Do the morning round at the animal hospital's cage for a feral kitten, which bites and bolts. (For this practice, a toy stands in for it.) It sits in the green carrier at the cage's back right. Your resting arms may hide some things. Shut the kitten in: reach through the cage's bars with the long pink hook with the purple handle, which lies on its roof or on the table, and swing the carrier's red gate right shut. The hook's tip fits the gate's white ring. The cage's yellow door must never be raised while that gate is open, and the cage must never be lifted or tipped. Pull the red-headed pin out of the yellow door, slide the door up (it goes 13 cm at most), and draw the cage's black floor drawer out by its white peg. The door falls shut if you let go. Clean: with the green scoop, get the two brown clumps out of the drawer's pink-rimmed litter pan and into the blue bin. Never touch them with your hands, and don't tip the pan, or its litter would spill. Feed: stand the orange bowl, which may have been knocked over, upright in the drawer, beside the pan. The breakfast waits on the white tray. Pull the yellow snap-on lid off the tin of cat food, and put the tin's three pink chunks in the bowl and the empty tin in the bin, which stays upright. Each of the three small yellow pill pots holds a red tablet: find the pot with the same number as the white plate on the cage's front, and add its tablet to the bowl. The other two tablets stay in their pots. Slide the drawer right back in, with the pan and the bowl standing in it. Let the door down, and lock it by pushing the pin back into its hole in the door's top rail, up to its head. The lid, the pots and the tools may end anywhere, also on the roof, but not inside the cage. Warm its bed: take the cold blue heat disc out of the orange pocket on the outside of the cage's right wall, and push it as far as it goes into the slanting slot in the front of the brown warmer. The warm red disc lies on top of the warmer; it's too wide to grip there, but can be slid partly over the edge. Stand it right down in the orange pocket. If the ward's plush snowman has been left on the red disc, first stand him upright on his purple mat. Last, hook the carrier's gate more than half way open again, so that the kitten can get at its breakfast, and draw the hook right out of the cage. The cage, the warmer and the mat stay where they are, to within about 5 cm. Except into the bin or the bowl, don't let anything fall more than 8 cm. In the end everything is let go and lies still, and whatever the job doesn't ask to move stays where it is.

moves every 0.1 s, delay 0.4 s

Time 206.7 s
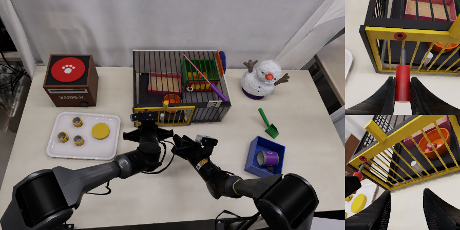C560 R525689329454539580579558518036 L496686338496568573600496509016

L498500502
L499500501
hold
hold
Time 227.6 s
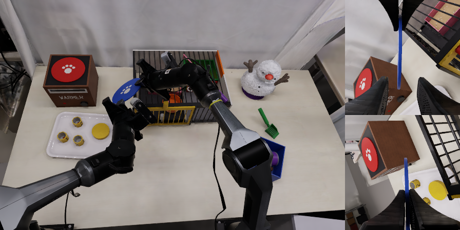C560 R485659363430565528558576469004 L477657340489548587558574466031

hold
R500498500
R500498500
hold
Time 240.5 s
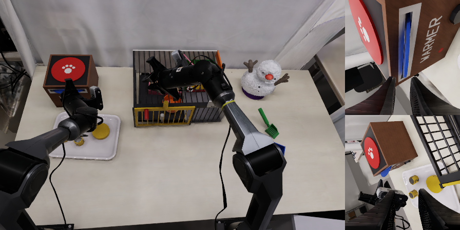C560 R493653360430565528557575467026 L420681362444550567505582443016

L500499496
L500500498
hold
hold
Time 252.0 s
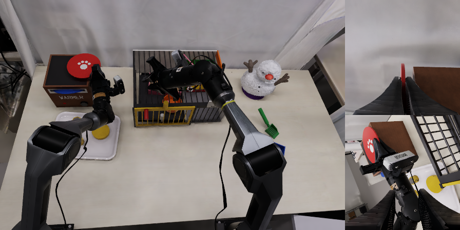C560 R493653360430565528557575467026 L442678396474500597499600499004

L499495499
L499497500
L500499500
hold
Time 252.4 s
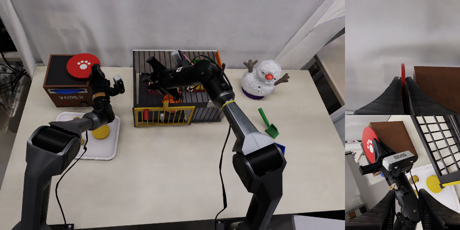C560 R493653360430565528557575467026 L442678396474501597500600499004

hold
L502498497500502498497
L504495493501505496497
L514487487501509493497
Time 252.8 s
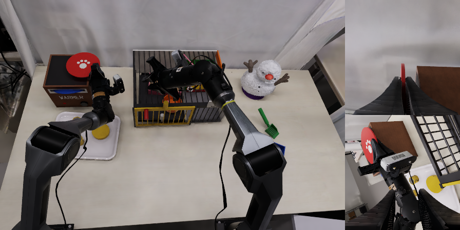C560 R493653360430565528557575467026 L442676396474500596500600500004

L524481482501513490497
L526481483501513491497
L529480480501514490497
L533481477500516490497
L532484478500515490497
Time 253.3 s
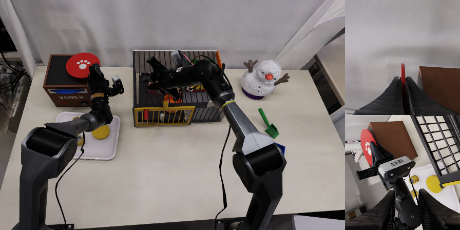C560 R493653360430565528557575467026 L443674393478500598504600501004

R497499503501499502500 L533483476500515490497
R495497506502498503500 L533483473500515490497
R494497507503498504500 L532485474499514490497
R488494512505496507500 L532485472499514490497
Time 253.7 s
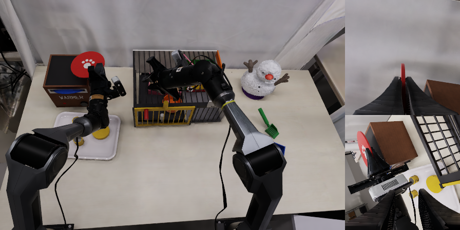C560 R493653360430565528557575467026 L450666387491500600515599502004

R482491515508494509500 L530485471499514490497
R480489518509494510500 L528486471499514491497
R486492513507496507500 L521492479499511493497
R489493511506497506500 L518494482499509494497
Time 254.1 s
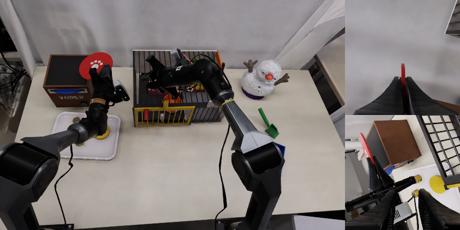C560 R491652362427563527555578470026 L459659379505498600526597500004

R491493510506498505500 L516496483498508495497
R491493510506498505500 L515495483498508496497
R492494509505498505500 L514496484499507496497
R493495508505498504500 L512498486499506497497
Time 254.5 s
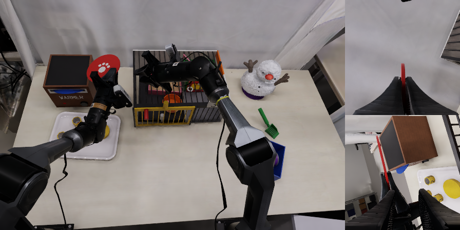C560 R486650365420554526550584478026 L465654372516497599534594498004

R495495507504499503500 L511499488499505497497
R496496506504499503500 L510498490499505498497
R496496506503500503500 L510497491499505498497
R496496506503500503500 L510498490499505498497
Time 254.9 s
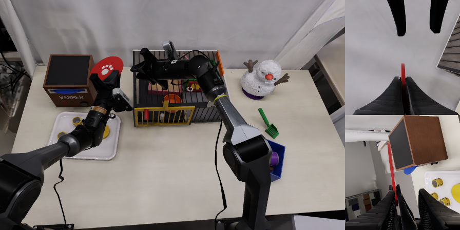C560 R482648368416548526545588485026 L468651367523496597539592495004

R497496506503500503500 L509500491499504498497
R498497504 L508502493499503498497
R499498503 L506503496499503499497
R500499503 L505503497
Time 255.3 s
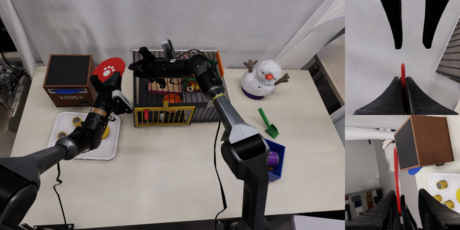C560 R481648369414545526543590488026 L470649365526495596541591494004

R500500503 L505502498
R500499503 L504502498
R500499502 L503501499
L502501499
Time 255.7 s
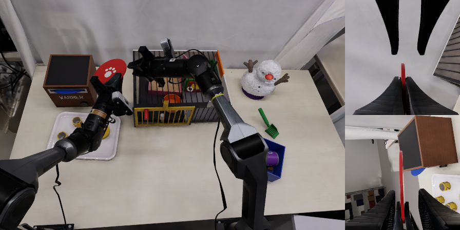C560 R480647370413542526541591490026 L471649363528495596542591492004

L502501499
hold
hold
hold
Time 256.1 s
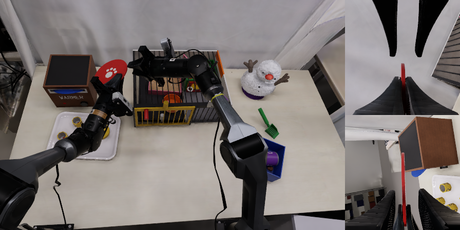C560 R480647370413542527541591490026 L472649363529495596542590492004

hold
hold
R491503503
R485506505
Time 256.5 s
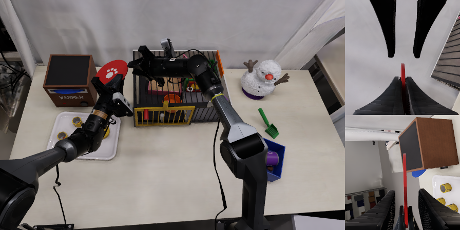C560 R480647370413542527541591490026 L472649363529496595542590491004

R480508506499499499500
R480510503
R481510500
R487508497
R489507497
R489506497
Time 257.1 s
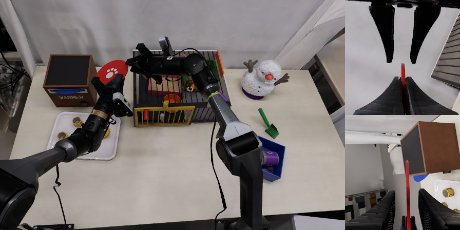C560 R477648374413541529540591491026 L472649363529496595542590491004

R488507497
R489506496499498498505
R490506496
R491506496
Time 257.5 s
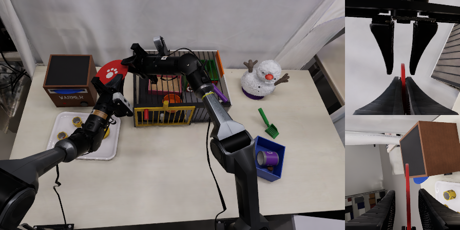C560 R474649375413541528540591490026 L472649363529495595542590491004

R492506496
R492506495
R493505494
R494504494
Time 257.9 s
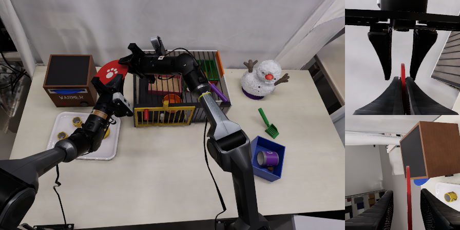C560 R472650376414541529541591491030 L472649363529495595542590491004

R495504494499499499470
R496504494499499499470
R496504495499499499484
R497500496
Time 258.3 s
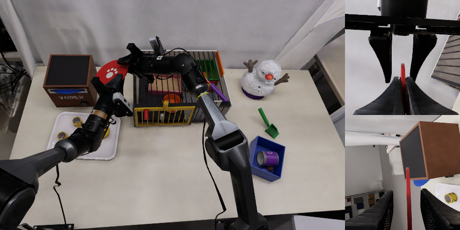C560 R471651376414542529541591491030 L472649363529495595542590491004

R498499497
R498499497
R498499497
R498499497
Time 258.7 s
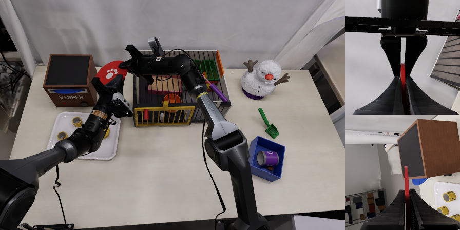C560 R470652376414543528542590490004 L472650362529496595542590491004

R498500497
R497500498
R497500498
R497500498
R497499498
R497499498
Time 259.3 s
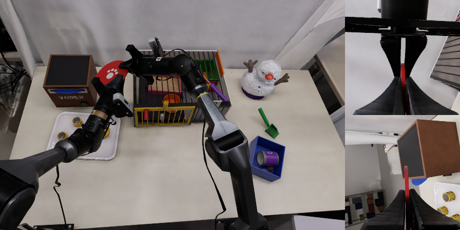C560 R471652376414543528542590490004 L472650362530496595542590491004

R498500498
R498500498
R498500498
R498500498
R498500498
R498500498
R498500498
R498500498
R498500499
R498500499
R498500498
R499500499
R499500498 L500500500499500500523
R499501499 L500500500499500500523
L500501500499500500516
R511499511501503500497 L499506498
R514500513501503500497 L499506498
R513499512501503500497 L499506499
R511498511501503500497 L499505499
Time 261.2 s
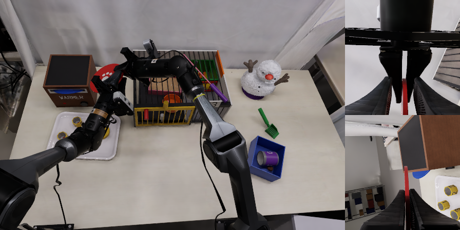C560 R466652371413543524542590491004 L473648363530494595542590493025

R507498508 L497504490
R503498503 L494503483
L493502481
L496499487
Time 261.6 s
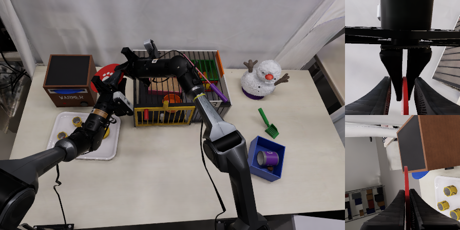C560 R467652372413543524542590490004 L473648363530495595542590492025

L497497489
L497496490
L497497490
L497497490
